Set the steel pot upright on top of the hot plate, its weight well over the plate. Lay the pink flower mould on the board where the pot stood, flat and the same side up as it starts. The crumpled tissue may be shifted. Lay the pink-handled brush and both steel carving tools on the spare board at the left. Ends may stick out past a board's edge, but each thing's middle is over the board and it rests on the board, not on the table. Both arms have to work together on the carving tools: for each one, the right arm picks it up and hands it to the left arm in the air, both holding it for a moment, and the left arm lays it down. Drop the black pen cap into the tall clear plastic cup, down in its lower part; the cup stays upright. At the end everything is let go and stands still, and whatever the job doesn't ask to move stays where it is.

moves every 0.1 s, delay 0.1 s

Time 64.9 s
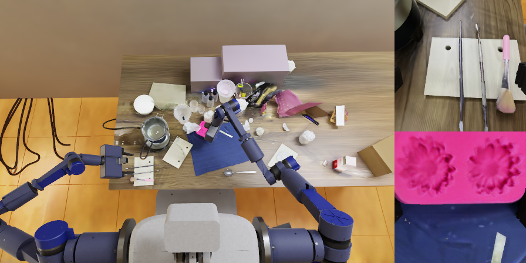C570 R521826370494600504547500588081e581766302 L422803323566574509512501401081e314735254

R497500502500500501493
R499500501500500501493
hold
hold
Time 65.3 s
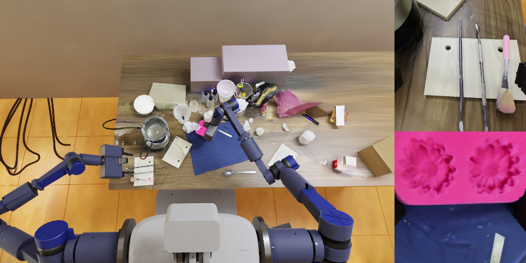C570 R520825371493600504547500588078e581766302 L422803323566574509512501401081e314735254

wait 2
R504497497
R509495495
R510494494
R508497496
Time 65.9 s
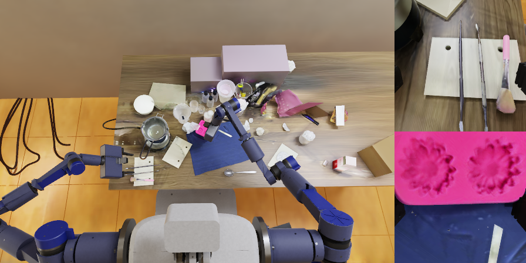C570 R522823370493600505547499588078e582766302 L422803323566574509512501401081e314735254

R503475498
R501451499
R500468501
R500491501
